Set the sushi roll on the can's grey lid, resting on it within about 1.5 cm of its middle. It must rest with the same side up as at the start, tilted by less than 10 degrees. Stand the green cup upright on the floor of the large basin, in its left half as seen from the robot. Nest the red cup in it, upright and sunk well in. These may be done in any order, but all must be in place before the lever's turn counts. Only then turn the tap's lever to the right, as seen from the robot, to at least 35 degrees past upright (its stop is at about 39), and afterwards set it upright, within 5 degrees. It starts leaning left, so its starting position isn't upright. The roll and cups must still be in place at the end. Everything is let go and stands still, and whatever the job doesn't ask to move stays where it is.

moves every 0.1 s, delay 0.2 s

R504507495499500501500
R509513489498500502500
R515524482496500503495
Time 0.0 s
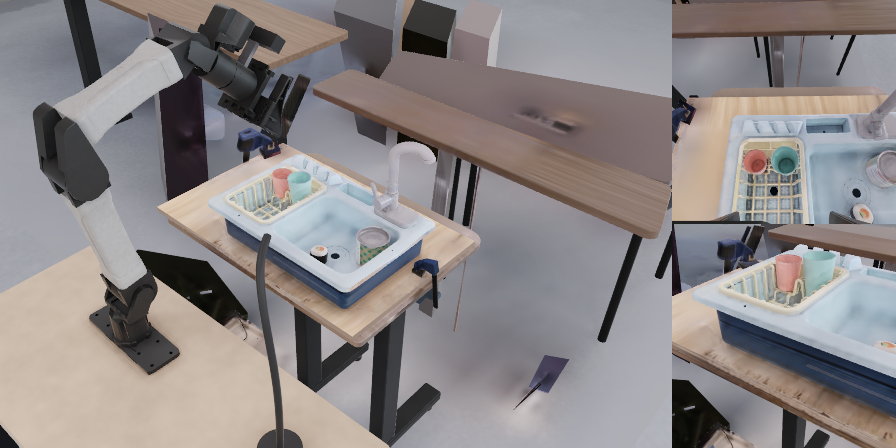C537 R467654527550568554573500431075

R519534476495499505495
R516536477494498505500
R516535478495496505500
R517534480495495505495
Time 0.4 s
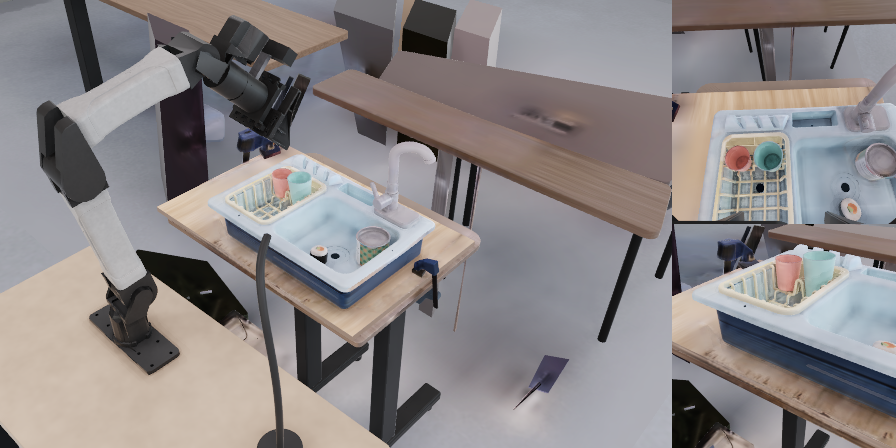C537 R473659521550570550570500429068

R519535479495495505495
R520539479494496506500
R520544479494496507500
R519545479494496507500
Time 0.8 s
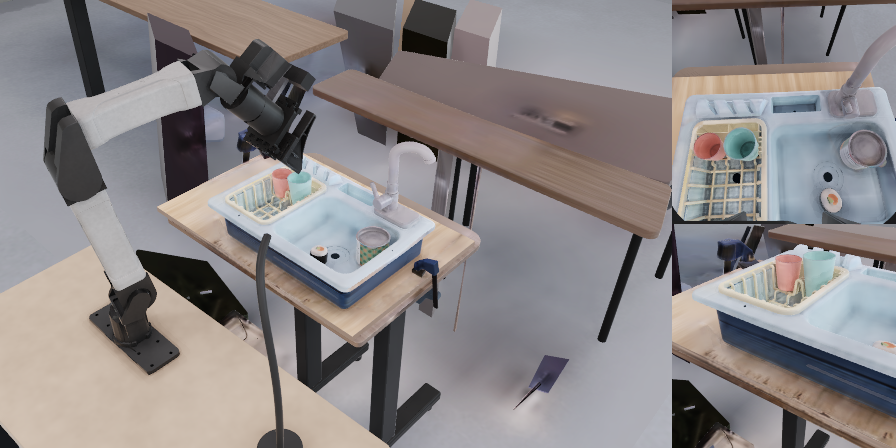C537 R479667513548574547571500429064

R518542480494496507493
R515536483495496506493
R513531486496496505500
R509528488497496504500
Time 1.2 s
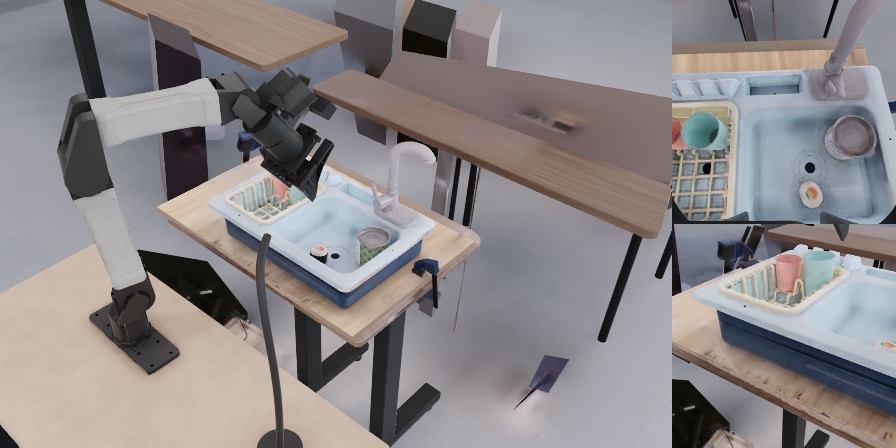C537 R485677506544579543571500429057

R506525490497496504500
R503521493498497504500
R503520494498498505500
R502521494498498505500
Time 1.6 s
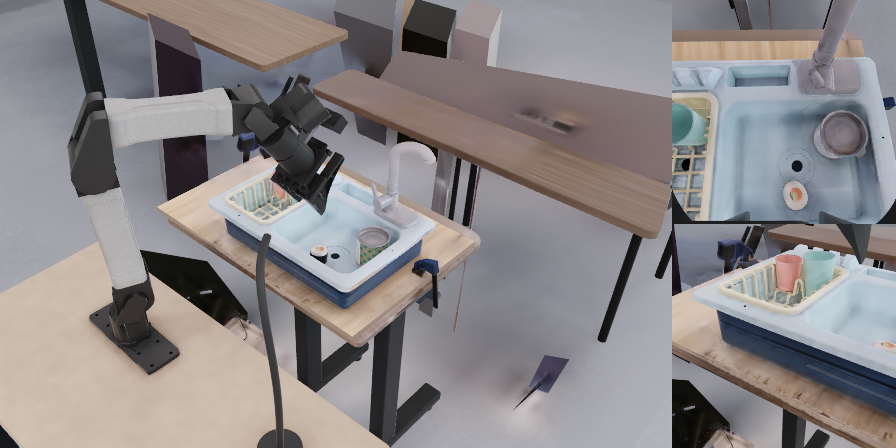C537 R489682502542580542572498431058

R502522493498498505500
R502522493498499505500
R501521493498499505500
R501521493498499506500
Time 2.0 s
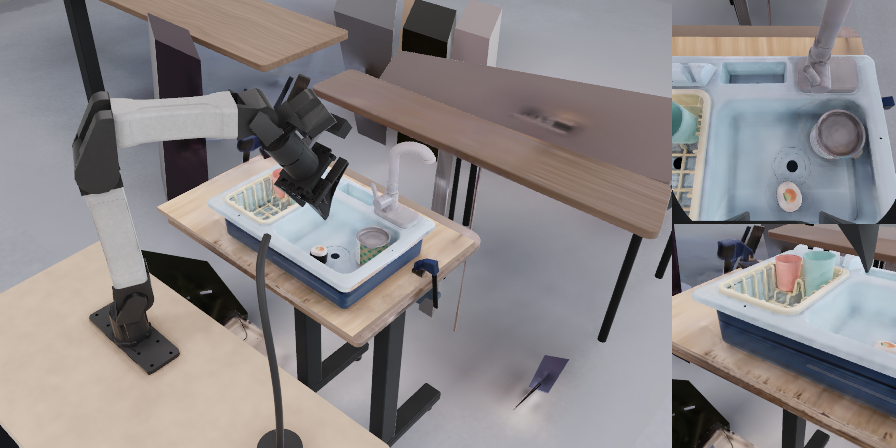C537 R491684501541581542573498432058

R499519495498499505500
R498517496499499505500
R497515497499499505500
R497515498499499505500
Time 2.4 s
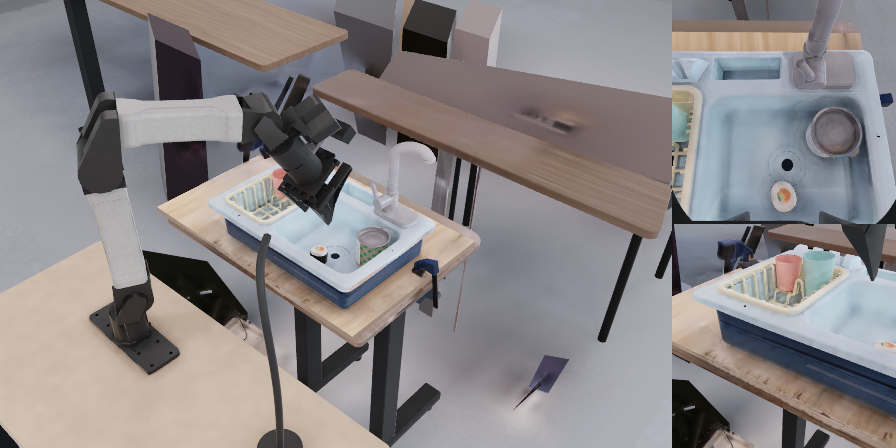C537 R492685500541582541573498432058

R497515498499499505500
R497515497499499505500
R496513497499500504500
R497509498499500503500
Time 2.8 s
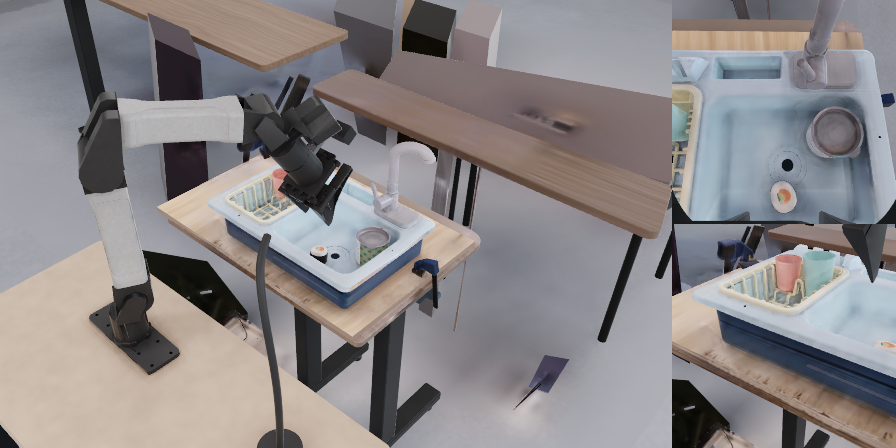C537 R492686499540582541573499432058

R498504500
hold
hold
hold
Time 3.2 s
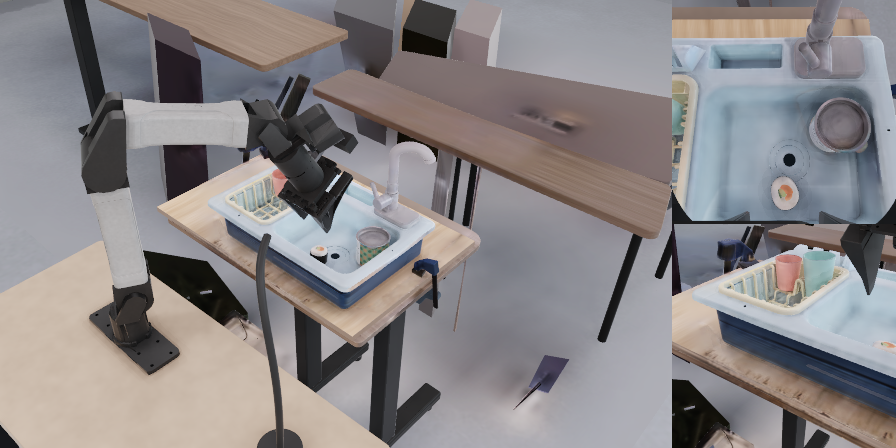C537 R491689499537584541573500432058

R501507502
R503515503499500501500
R504528504498499502500
R506534505
R506530504
R507524503
R508517504499500497500
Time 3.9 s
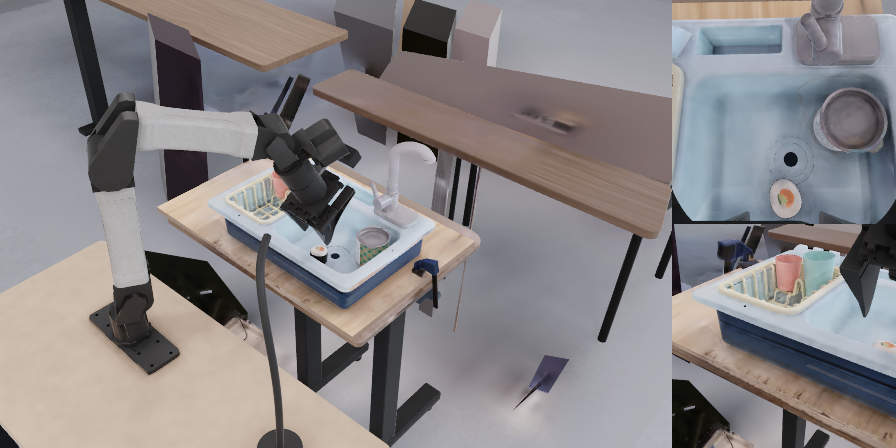C537 R491698499533586539573503432058

R508514504499500496500
R507513503499500497500
R505510502
R505508502
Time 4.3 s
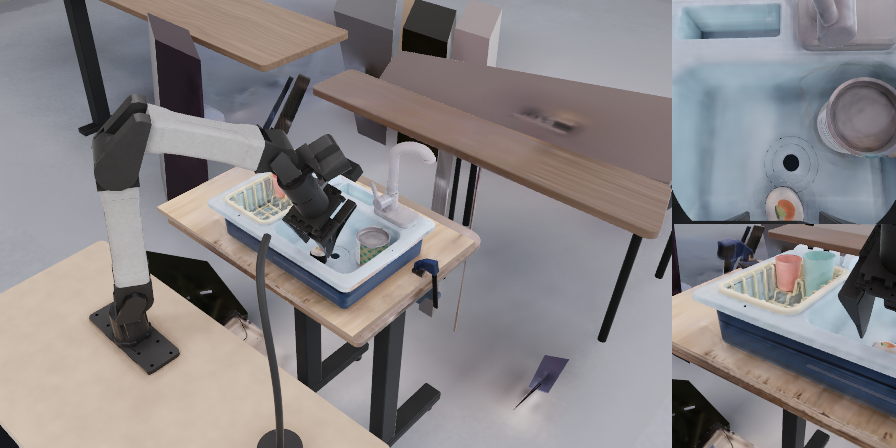C537 R492704499533586539573503432058

R505508502
R504509501
R502511501
R502510501
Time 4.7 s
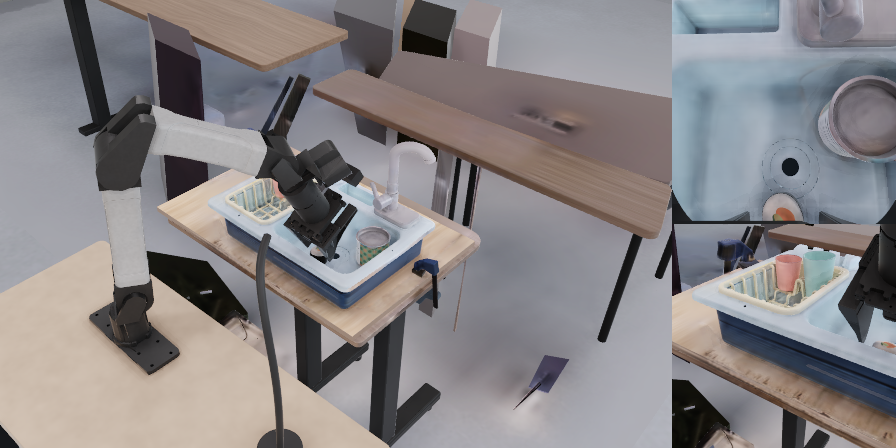C537 R493707499534585540574502432058

R502507501
R503503501
R503501501
R502501501
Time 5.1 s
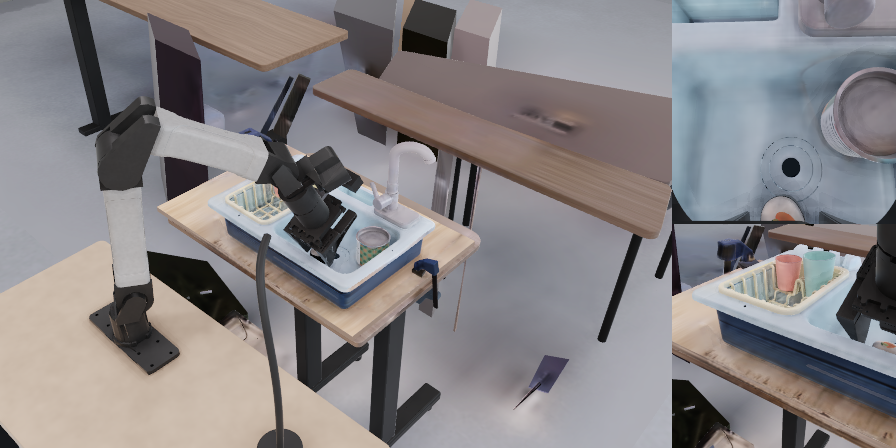C537 R492710499533586540574503432058

R502501501
hold
hold
hold
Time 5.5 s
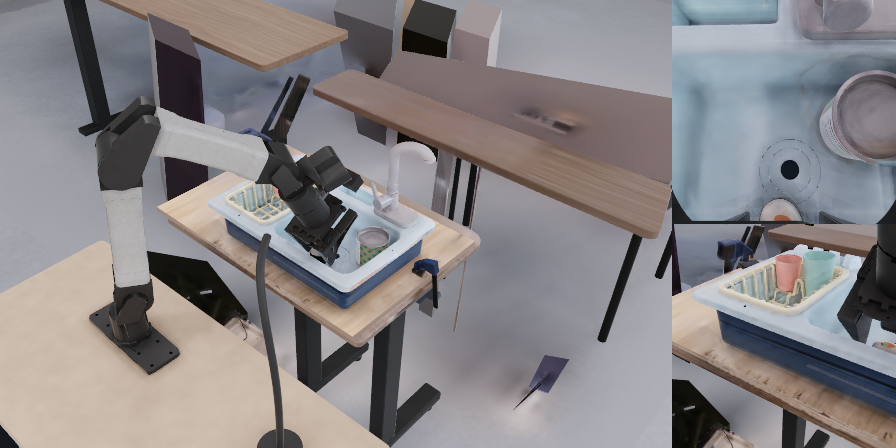C537 R493710500534585540574502432058

hold
R500501499500501500460
R499501499500500500460
R499500500500500500465
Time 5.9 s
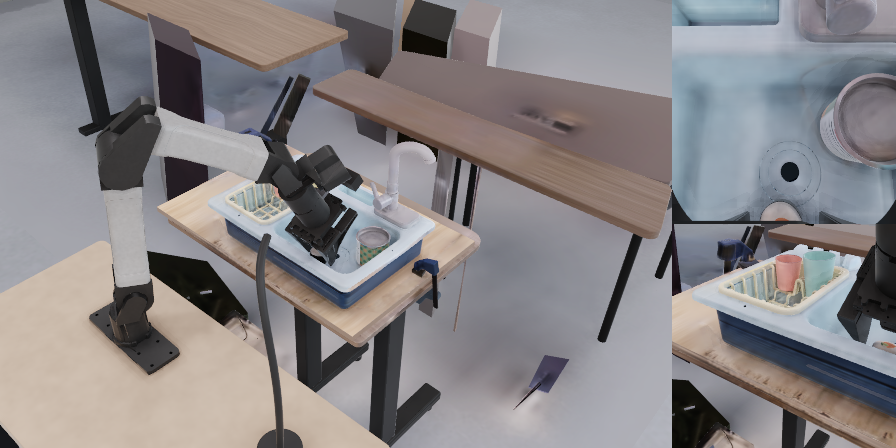C537 R493710500535585539574501432051

R500499500500500500481
R500500500500500500482
R500499500500500500482
hold
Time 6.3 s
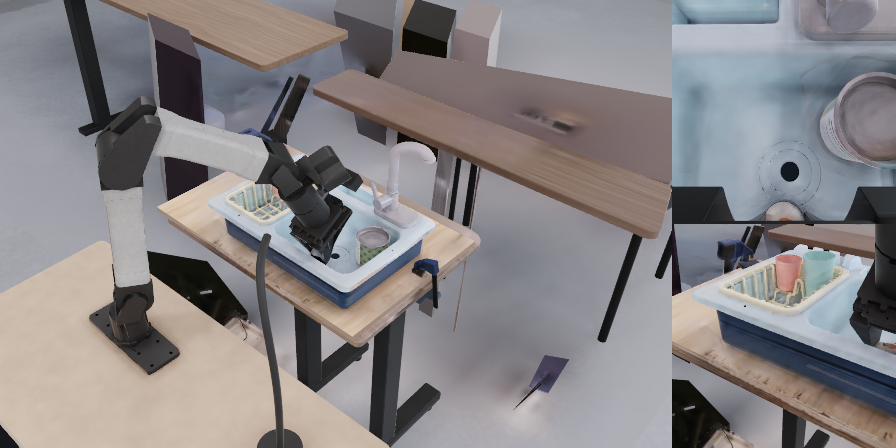C537 R493710500535585539574501432028

R501490500
R501481500
R505462500
R509445501
R522438503502500498490
R528444502
R531470501501500503490
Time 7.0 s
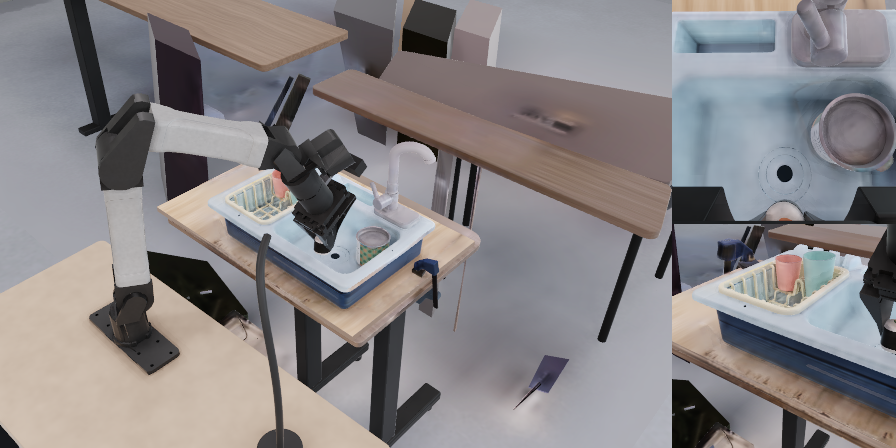C537 R496699501537584539574499432028

R530491499500499505490
R526504497500499506490
R516504498500499506490
R514502500502499503490
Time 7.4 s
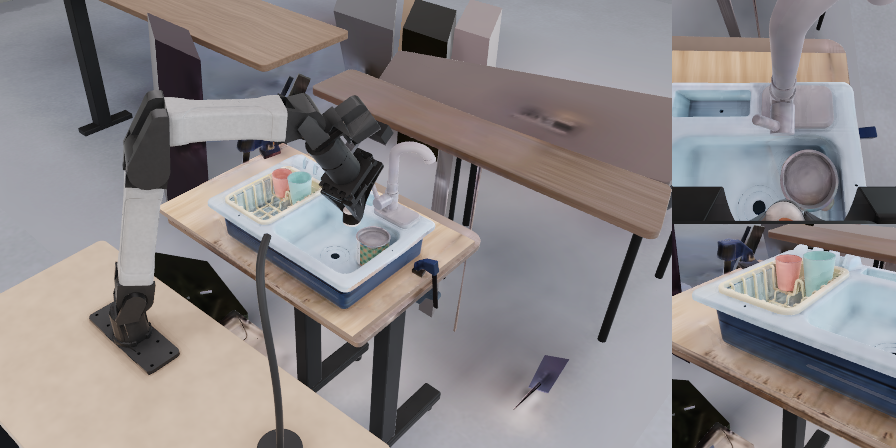C537 R510689503540583539573497432028

R513500500502498501490
R514500500503498500490
R515502500
R512501500
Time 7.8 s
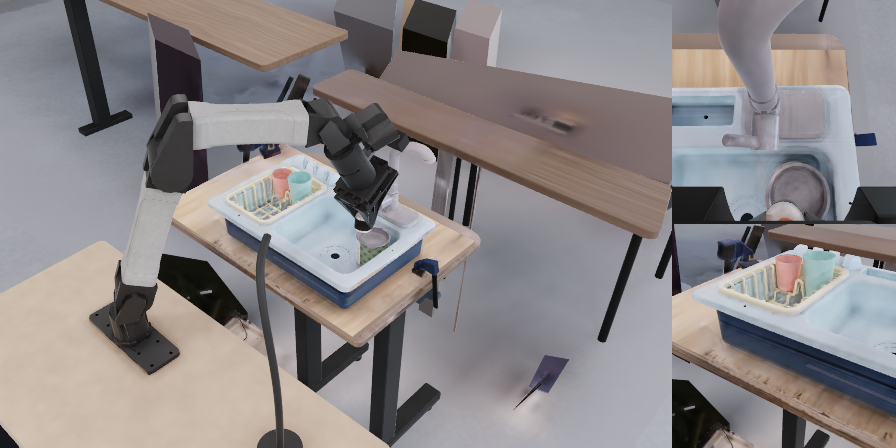C537 R515692503537584539573499432028

R509500500
R507499500
R506500500502499498490
R506502500502499498490
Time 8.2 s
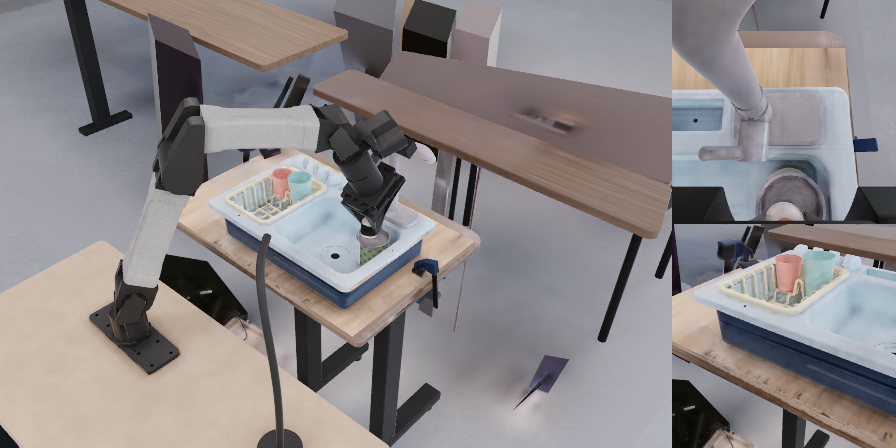C537 R517695503535585539574500432028

R505505500
R503505499
R503503499
R504500499
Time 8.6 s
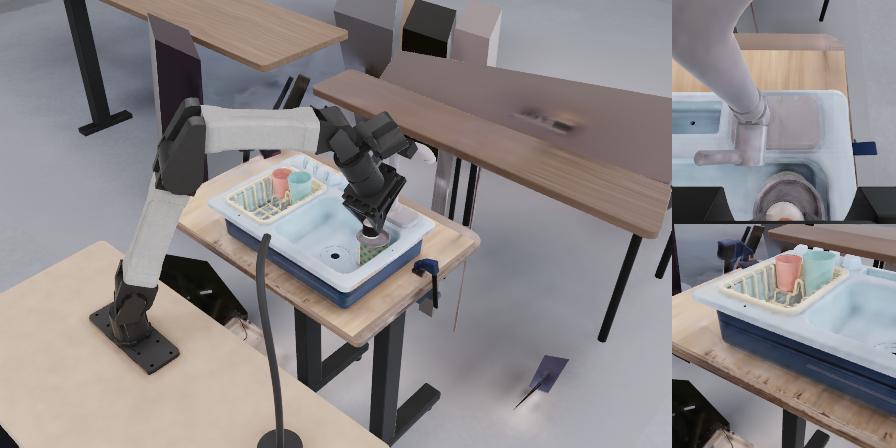C537 R518696503536585539574500432028

R504499499
R503499499
R502499499
R502499499
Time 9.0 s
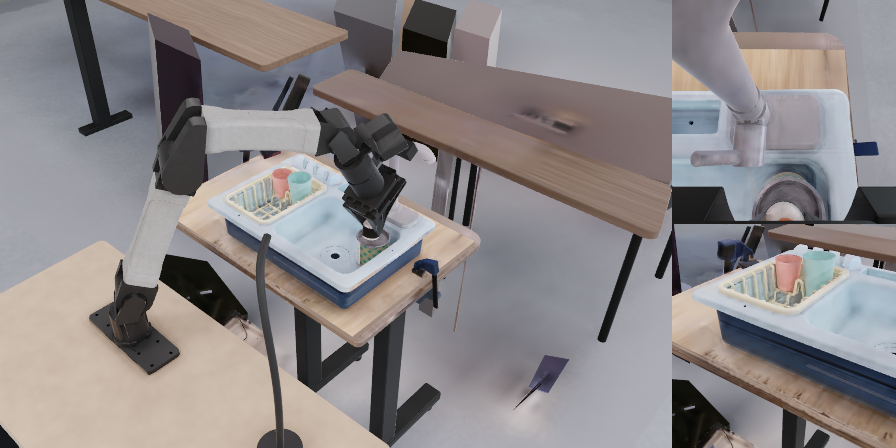C537 R518696504536584539574500432028

R502500499
hold
hold
hold
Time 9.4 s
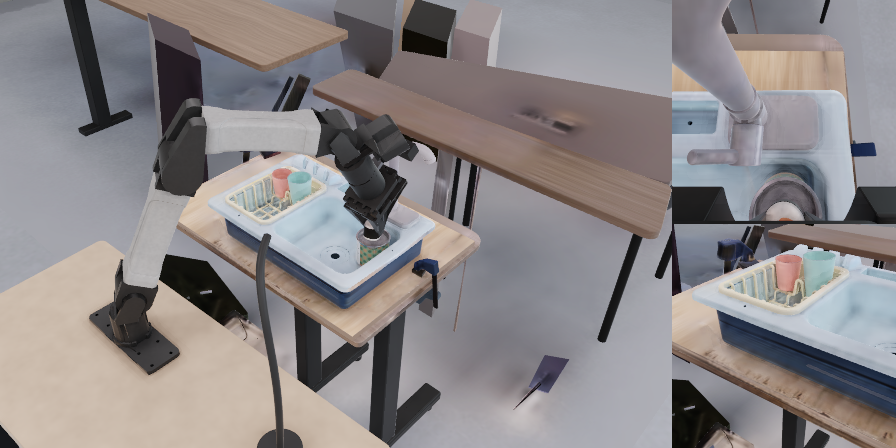C537 R519696503537584540574500433028

hold
hold
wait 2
R500499500500501500524
R500499500500501500524
